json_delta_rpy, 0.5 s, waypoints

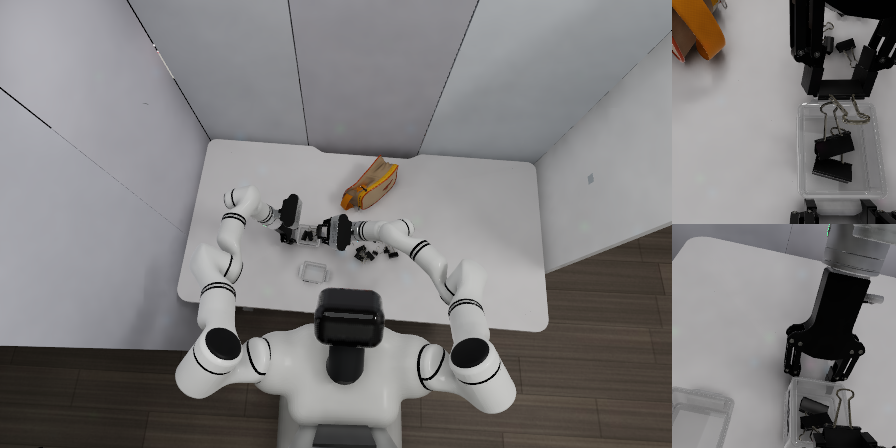R 389 77 70, 20 64 -74, 97 -3 24, 32. L 393 174 17, 0 -33 -94, -100 8 -2, 39. Camera 15 12 1276, 32 2 -95, 4 -100 0

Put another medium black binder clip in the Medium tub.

{"right": {"position": {"x": -1.4, "y": 12.2, "z": -2.0}, "rotation": {"roll": 1.9, "pitch": -0.3, "yaw": -0.8}, "grip": 0.00}, "left": {"position": {"x": 0.1, "y": -0.1, "z": 0.2}, "rotation": {"roll": 0.0, "pitch": -0.1, "yaw": 0.0}, "grip": 0.00}}
